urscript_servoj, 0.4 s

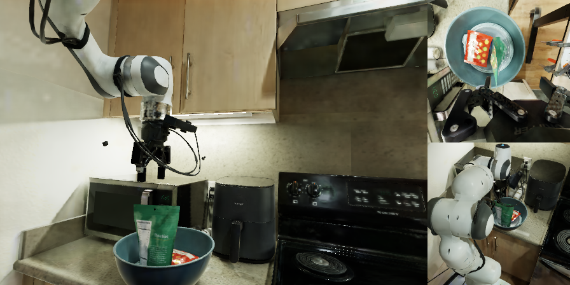R joints 5 -16 5 -129 2 113 -83, 462 83 320, 0 0 -100, -100 -6 0, 88. Camera -25 -293 387, 93 37 8, 37 -93 4
servoj([0.0844, -0.2737, 0.0824, -2.2433, 0.0310, 1.9785, -1.4551])
rq_move(0)

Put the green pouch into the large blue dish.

servoj([0.0873, -0.2682, 0.0813, -2.2364, 0.0293, 1.9756, -1.4524])
